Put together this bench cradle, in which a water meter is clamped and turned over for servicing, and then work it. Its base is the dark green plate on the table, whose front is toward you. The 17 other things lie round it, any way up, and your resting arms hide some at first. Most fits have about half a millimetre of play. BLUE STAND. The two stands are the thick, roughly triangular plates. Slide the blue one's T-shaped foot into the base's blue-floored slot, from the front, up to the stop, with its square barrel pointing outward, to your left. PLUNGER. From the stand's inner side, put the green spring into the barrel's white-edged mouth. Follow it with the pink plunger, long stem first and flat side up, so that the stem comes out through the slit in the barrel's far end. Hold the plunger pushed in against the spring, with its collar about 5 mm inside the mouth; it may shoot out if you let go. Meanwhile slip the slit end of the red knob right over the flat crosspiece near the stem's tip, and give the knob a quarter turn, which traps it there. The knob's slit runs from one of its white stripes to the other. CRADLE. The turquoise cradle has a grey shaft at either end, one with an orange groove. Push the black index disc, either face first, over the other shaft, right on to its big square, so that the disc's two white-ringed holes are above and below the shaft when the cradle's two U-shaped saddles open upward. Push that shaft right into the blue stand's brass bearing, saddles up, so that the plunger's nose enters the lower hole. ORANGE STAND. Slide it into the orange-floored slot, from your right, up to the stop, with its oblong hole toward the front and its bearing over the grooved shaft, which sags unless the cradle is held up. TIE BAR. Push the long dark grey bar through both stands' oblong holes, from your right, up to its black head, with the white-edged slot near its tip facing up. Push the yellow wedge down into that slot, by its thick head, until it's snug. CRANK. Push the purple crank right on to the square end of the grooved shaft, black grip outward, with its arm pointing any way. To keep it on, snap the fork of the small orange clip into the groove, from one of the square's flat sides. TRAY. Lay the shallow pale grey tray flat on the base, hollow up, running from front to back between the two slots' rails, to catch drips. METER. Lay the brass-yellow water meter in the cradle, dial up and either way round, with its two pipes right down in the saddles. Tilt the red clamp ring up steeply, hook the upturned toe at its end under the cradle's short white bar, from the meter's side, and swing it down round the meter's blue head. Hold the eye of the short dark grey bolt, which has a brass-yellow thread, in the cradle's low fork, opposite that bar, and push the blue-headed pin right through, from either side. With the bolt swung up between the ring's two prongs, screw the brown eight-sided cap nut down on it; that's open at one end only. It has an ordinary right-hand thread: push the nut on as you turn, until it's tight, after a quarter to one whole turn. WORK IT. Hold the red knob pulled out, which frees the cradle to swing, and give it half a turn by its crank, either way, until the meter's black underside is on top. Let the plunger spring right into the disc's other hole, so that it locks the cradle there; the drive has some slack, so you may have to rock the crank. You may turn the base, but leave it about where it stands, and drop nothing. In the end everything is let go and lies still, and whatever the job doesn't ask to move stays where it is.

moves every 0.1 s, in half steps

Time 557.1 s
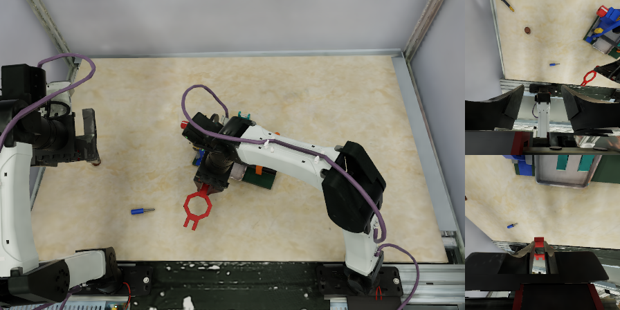C561 R476709346470594518590534472019 L411668344495591540600502509085

R538344603546510564490 L538474531525504488500
R543340606552510563490 L576448563551508476500
R546340602557510559490 L633440584578522459494
R550340601560510556490 L677442597594536444494
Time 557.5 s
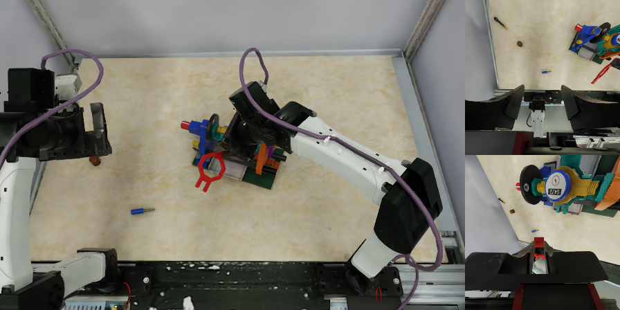C561 R488688362452576543575562474019 L422665349506582557600492501082

R549350595563510551490 L699456582594546433486
R550358590562510545490 L709454574590552427490
R534392571550506534490 L705452560584558423484
R522420556540504525490 L703448543579562420490
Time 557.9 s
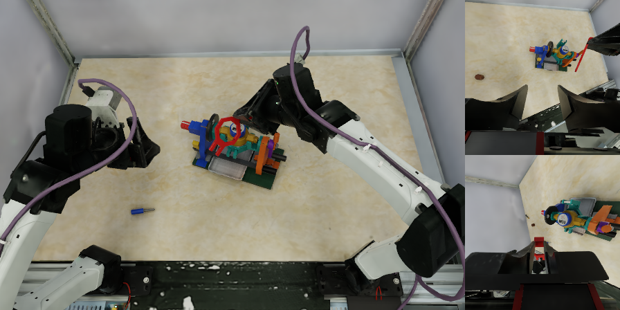C561 R499672375446555564561578484019 L450669353544552573590468469065

R502448533526498518490 L686456527568560426492
R491466516518496512490 L672462513561560429500
R485466506515494511490 L638482509543548449500
R484468502513492510490 L606500508526536466500
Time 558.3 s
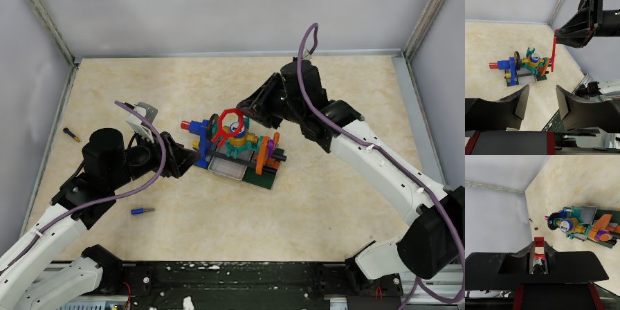C561 R500670377446551567559580487019 L472677355571527565569455443061

R486470503513494510490 L568484510519522478500
R486472503512494508490 L541468506517512483500
R488474502510494509490 L520458503518508485500
R492478501509496507490 L515452501516506487500
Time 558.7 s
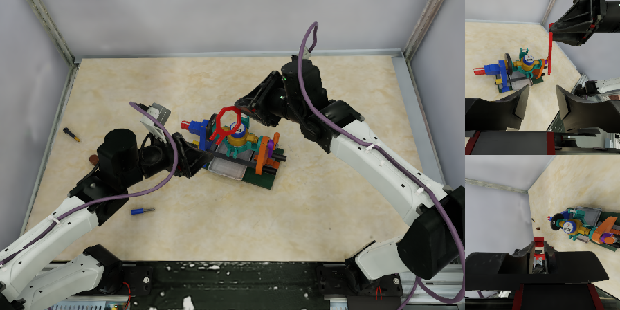C561 R499668378443547568557582491019 L477679356575523562564454439061

R496484501506498504490 L514462499513506490500
R497492499 L512470498510506492500
L510474498510506494500
L508480499507504495500
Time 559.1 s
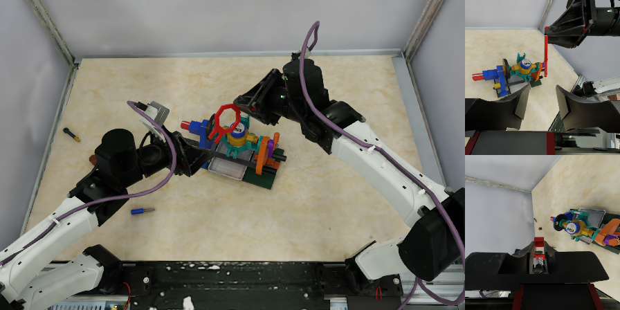C561 R498667378442545568556583493019 L479676356577518561562454436061

L504488500
L502494499
hold
hold
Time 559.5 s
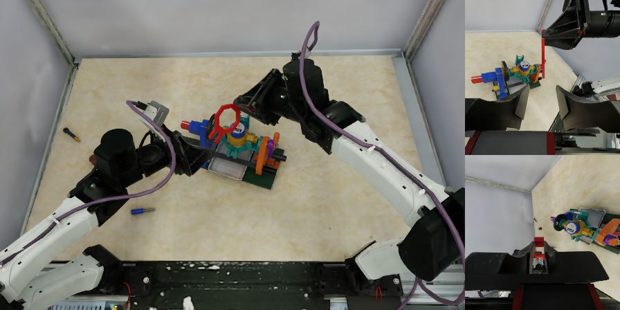C561 R498667378442545568556583493019 L479675356578516561560454435061

hold
L512496515502496499470
L523492526502494499470
L530490533504492499478
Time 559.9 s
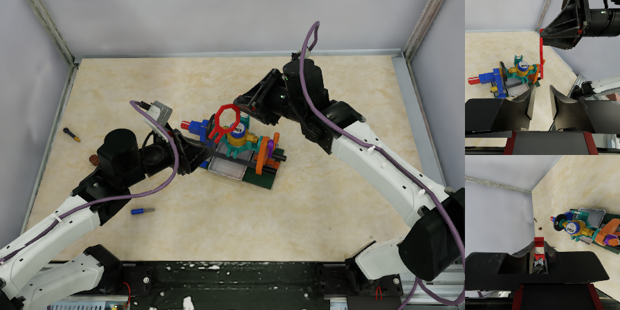C561 R498667378442545568556583493019 L482676356579517560560454434031

L526486535503492497500
L521484533505492496500
L515478527505494496500
L511478522505494496500
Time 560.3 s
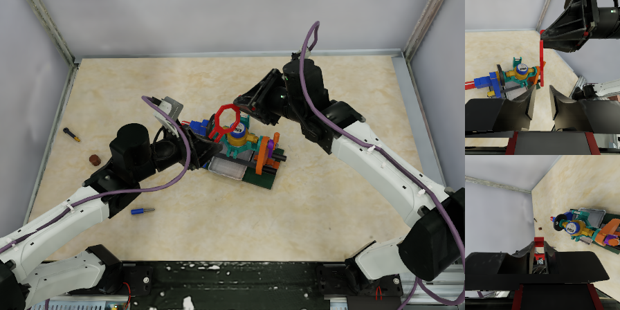C561 R498667378442545568556583493019 L485677359578518560560454435031

L510484520503494497500
L512490519501494497500
L514494520
L514496520499496498500
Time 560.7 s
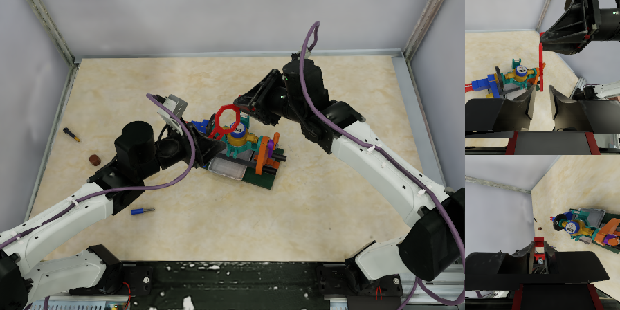C561 R498667378442545568556583493019 L487678361578518560561454435031

L509492518
L503486514
L501484513503496497500
L500484511503496497500
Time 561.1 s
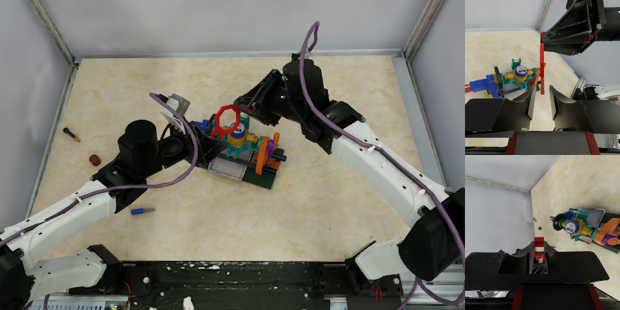C561 R498667378442545568556582493019 L488678361578519560561454435031

L500484511503496497500
L500486511504494499500
L500488511
L499494509
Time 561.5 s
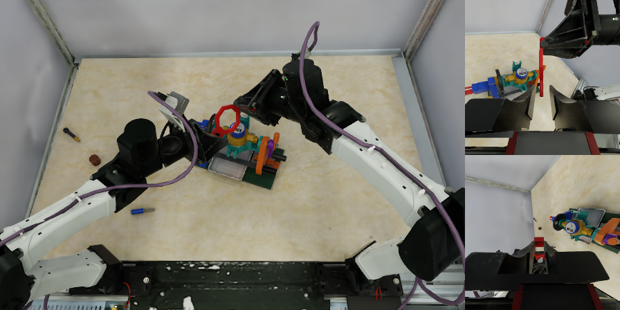C561 R498667378442545568556582493019 L488676362577517561561454435031

L500500504
hold
hold
hold
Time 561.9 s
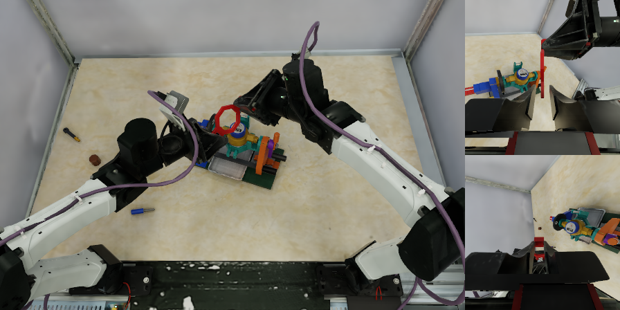C561 R498667378442545568556582493019 L488676363577517562562455436031

L499502498500502500469
L501502497500502500469
L499502498500502500479
L500502500500500500495
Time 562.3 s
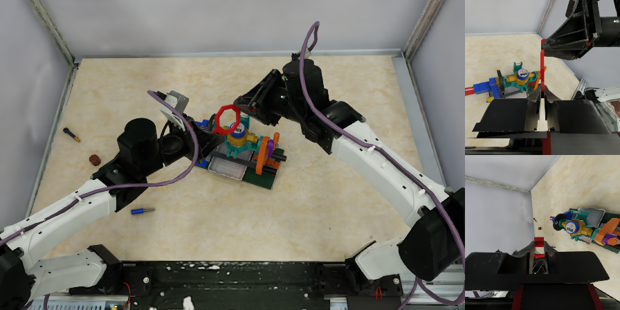C561 R498667378442545568556582493019 L488676363577516562562454436006

L499502498498500501495
L500502500498500501495
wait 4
R500500500500500500520
R500500500500500500520
R500500500500500500519
hold
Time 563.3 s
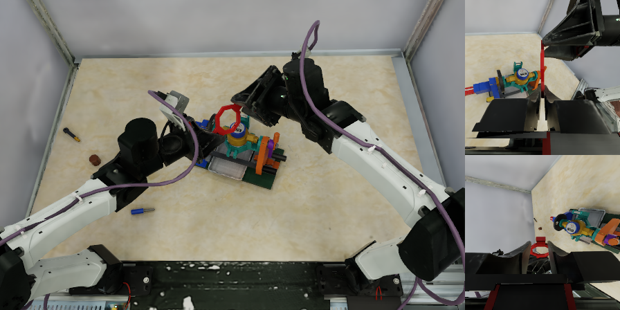C561 R498666378442545568556583493038 L488676363577517562562454436006

hold
hold
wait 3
R512500487497500499500
R520496475496500500500
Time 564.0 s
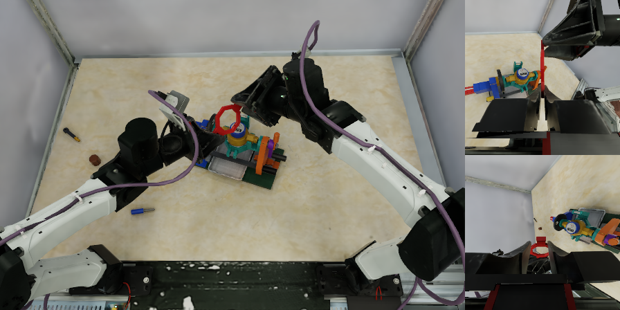C561 R498667378442545568556582493038 L488676363577517562562454436006

R527496466495498498500
R529492463
R534482459498500501500
R537476458500500500500
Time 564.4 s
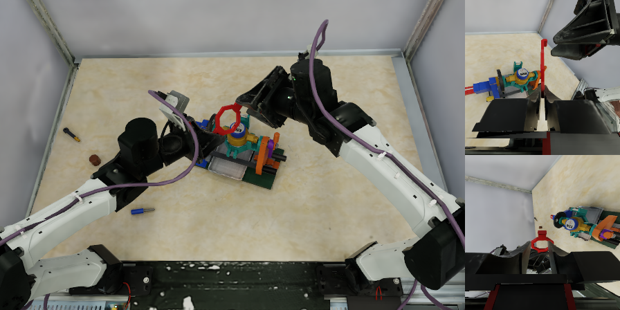C561 R501663374442544568556583493038 L488676363577517562562454436006

R529488463
R521500472
R512512482
R508520486494498496500
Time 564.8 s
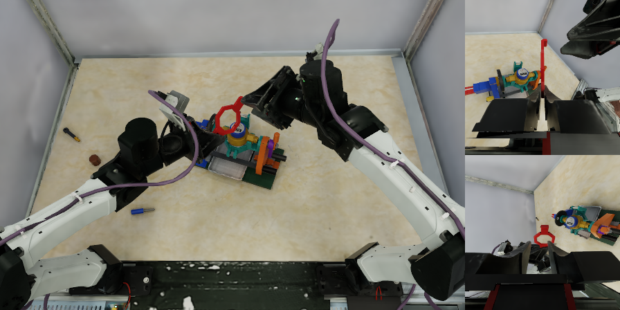C561 R504660372442543569555583494038 L488676363577517562562454436006

R506520489495498498500
R506518489
R505516490
R505512492
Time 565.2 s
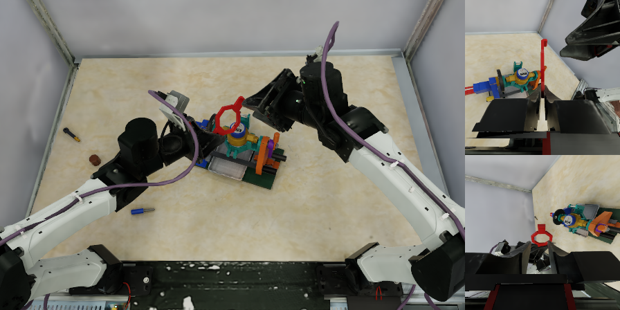C561 R504662371442545568555583492038 L488676363577517562562454436006

R502504495
hold
hold
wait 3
L502504495455496494495
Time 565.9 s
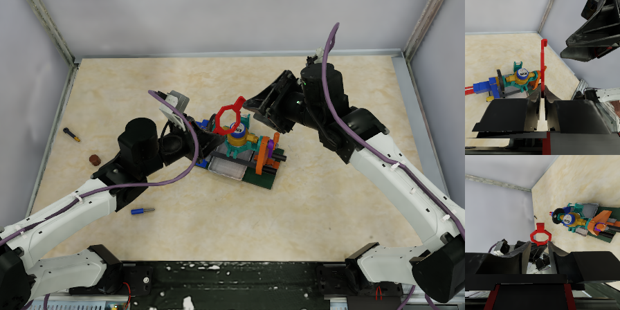C561 R505662370442545568556583493038 L488676363576518562562453437006

L505510490410490490495
L512504498378480483495
L514512503360472481495
L511536506352464484495
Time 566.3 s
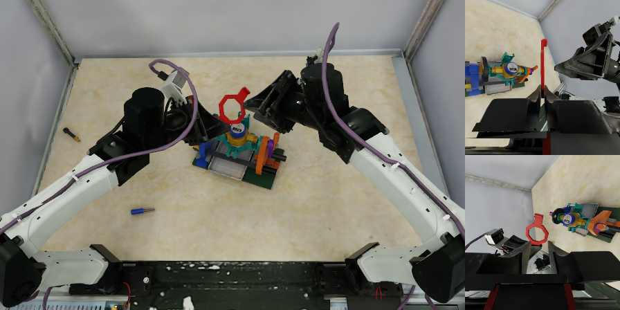C561 R505662370442545568556583493038 L492669366575536555558425469006

L508546505351458487495
L504550505354452488495
L502544506359446490495
L501542508364440493495
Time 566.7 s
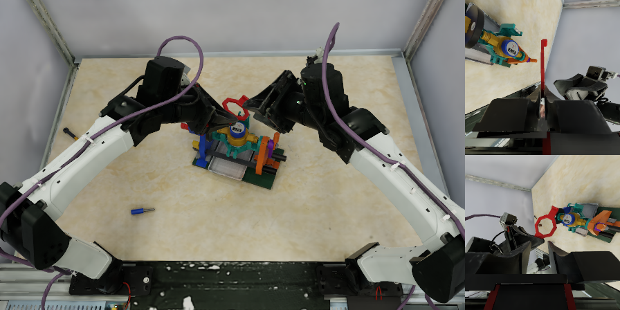C561 R505662370442545568556583493038 L495671370569561540551421532006

L502542512369438495495
L507544519392446497495
L508544525414456499495
L503556520441472502495
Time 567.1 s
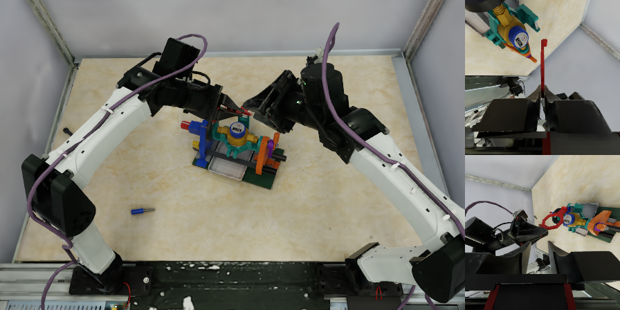C561 R505662370442545568556583493038 L498675376563573526535444575006

L500564517461482504495
L493554505474492504495
L493538498482496505495
L492528495486498503494
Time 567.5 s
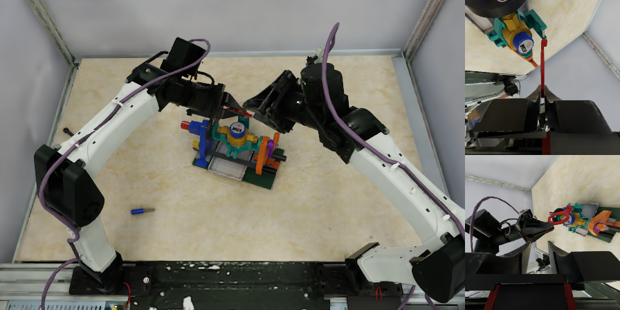C561 R505662370442545568556583493038 L499679378561576522532451581006

L491524493488498502494
L491524493488500502494
L491524493489500504494
L493524492491500504494
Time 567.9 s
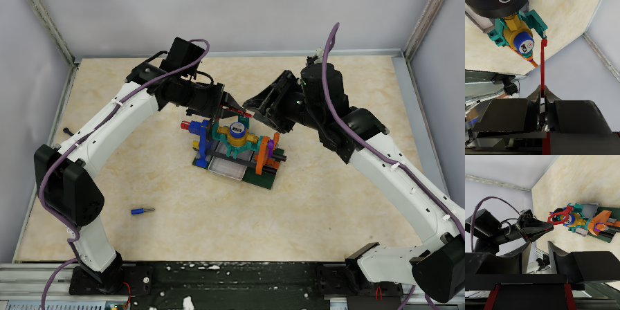C561 R505662370442545568556583493038 L499679378561576521531452582006

L493522492491500504494
L497516493494500502494
L496514495
L499510496
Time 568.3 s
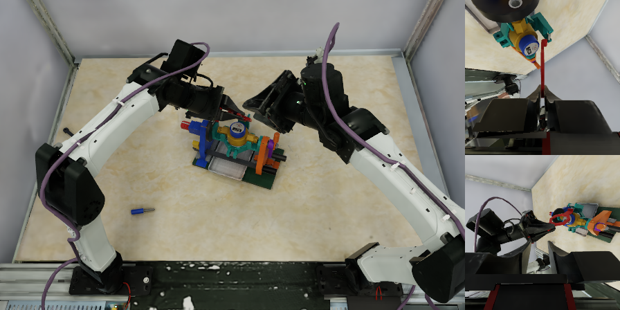C561 R505662370442545568556583493038 L498682377561577519532455584006

L499504498
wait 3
L500502506
L500506511
L500506511
L500504511
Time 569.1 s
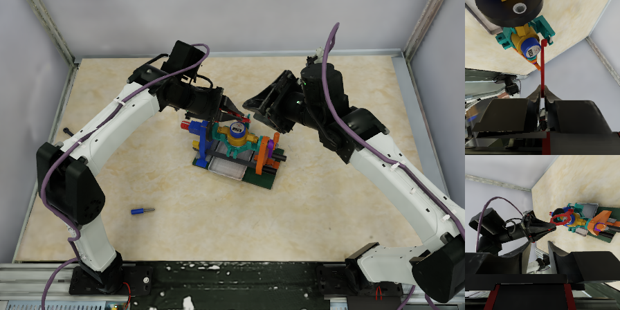C561 R505662370442545568556583493038 L498683378560578518531456584006

L501500508
L502498506
L504496505
L504496505
L504496505
L504496505
L501496504
L501494504
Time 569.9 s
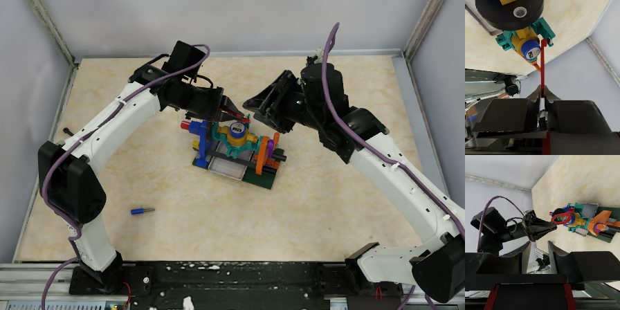C561 R505662370442545568556583493038 L498683378560578518531457585006

L501494504
L501494502
L501496502
L501496502
L500496500
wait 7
L501498502
L501500502
hold
hold
hold
hold
L501502504
L502504506
L502506506
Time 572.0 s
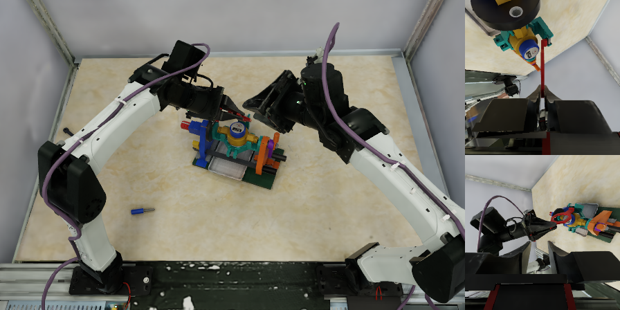C561 R505662370442545568556583493038 L498683379560577519531455584006

L502510506
L503514507
L503516507
L503522507
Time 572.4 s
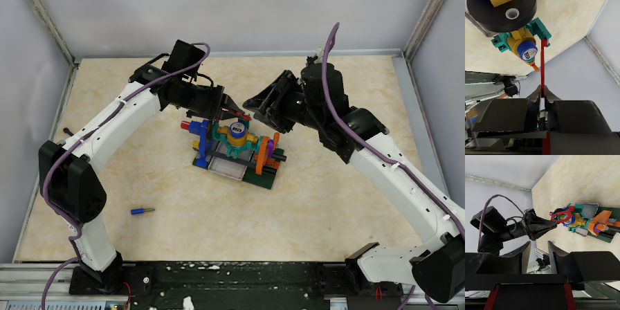C561 R505662370442545568556583493038 L498683380561577520531454583006

L502526506
L501524504
L501522502
L501522502
L501522502
L501522502
L501522502
L501522502
